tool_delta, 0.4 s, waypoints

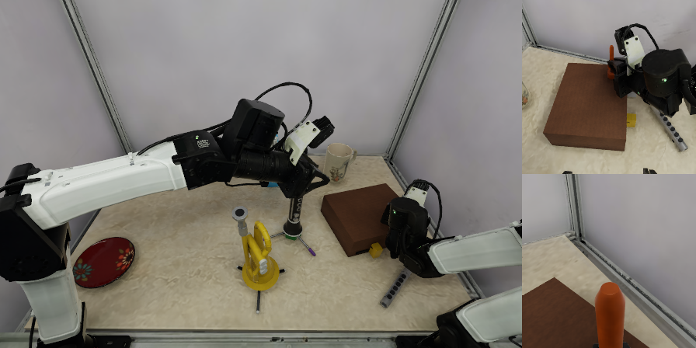R 421 529 496, 54 18 82, 83 -1 -55, 10. L 116 327 393, 85 42 32, 35 0 -94, 35. Camera 659, 0 64 77, 100 0 0

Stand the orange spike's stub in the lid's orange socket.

R492501501500501501493 L500500500500500500501
